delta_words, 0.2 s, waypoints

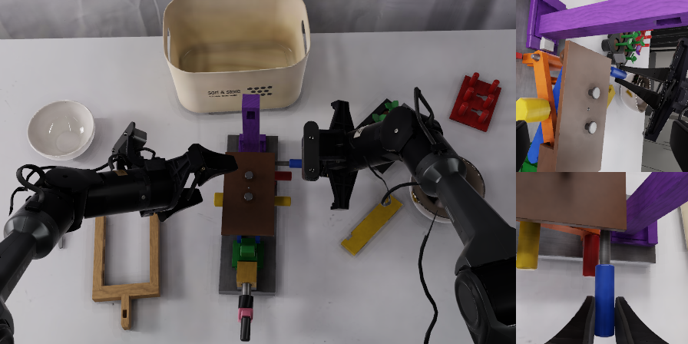R 87 865 454, -50 83 25, 2 -27 96, 13. L -71 807 396, 77 52 37, 53 -85 9, 99. Camera 968, 0 89 45, 100 0 0

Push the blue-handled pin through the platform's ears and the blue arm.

R left 12 up 1 tipaway 0 close 13 L down 1 tipaway 0 open 1
